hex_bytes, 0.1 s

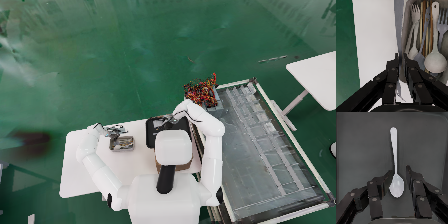R -57 1221 596, -34 93 12, -15 -18 97, 22. L -445 1417 645, 8 94 34, 19 32 -93, 7. Camera 1581, -1 85 52, 100 2 0

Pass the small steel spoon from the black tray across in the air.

8057FA8018037FF7DCC9A7DF80F85881D7D5853FFF
